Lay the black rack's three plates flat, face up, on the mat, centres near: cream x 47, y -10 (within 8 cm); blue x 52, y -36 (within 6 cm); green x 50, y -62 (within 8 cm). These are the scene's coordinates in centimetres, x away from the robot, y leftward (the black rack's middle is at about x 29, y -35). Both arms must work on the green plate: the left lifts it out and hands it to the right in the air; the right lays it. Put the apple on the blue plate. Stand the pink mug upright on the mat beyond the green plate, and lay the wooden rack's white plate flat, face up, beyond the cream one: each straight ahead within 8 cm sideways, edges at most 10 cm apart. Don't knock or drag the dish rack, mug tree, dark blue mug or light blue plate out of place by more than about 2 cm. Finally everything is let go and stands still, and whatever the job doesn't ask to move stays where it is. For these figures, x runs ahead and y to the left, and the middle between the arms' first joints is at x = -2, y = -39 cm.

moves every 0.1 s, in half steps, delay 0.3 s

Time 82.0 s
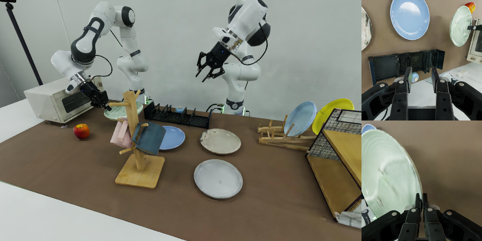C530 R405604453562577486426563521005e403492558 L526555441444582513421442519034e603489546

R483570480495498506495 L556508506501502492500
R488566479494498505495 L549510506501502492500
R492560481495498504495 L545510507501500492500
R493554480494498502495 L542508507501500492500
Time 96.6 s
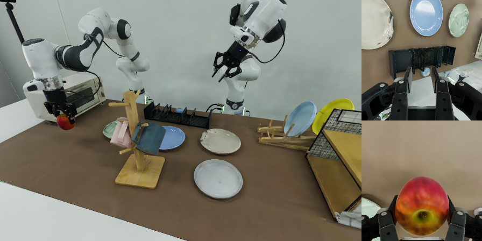C530 R370602420500600501403500524064e403507532 L542555440447584513418446520034e604490549

R567502501
R563504499
R565504497494500502490
R576506496494500502490
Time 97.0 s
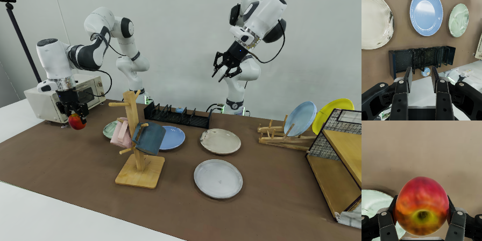C530 R384602421501600503403500523064e406505533 L542555440447584513418446520034e604490549

R564504496494500502490
R568504495493502500490
R570504494493502500490
R580506494493502500490
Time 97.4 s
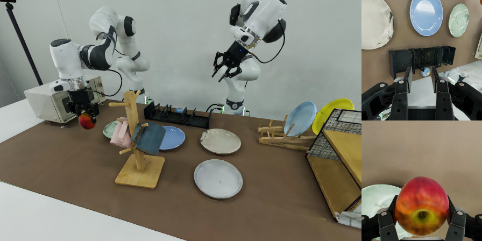C530 R395603422500600503403499523064e409503535 L542555440447584513418446520034e604490549

R563504494
R567504494
R570504494
R581506493
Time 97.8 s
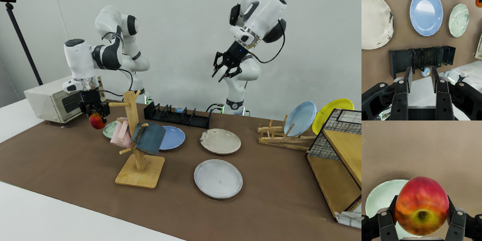C530 R407603423500600502403499524064e412502536 L542555440447584513418446520034e604490549

R565504490
R567506491
R570504491
R580506491
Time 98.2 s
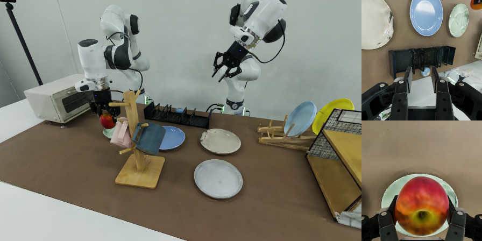C530 R419603424500600502403499524064e415502537 L542555440447584513418446520034e604490549

R563506489
R568506488
R572506487
R584508486
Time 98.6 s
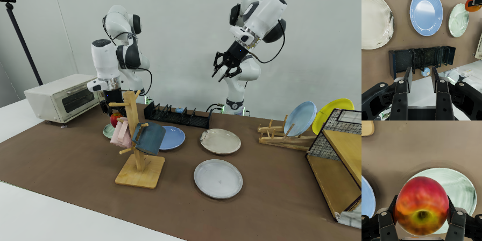C530 R431604425500600502403499524064e418502537 L542555440447584513418446520034e604490549

R567508484
R570508481
R572510477
R586510475
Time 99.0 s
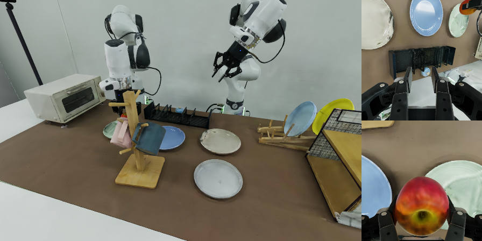C530 R442604426499600502403499524064e421502538 L542555440447584513418446520034e604490549

R570510471
R575512470
R578514471
R588514471
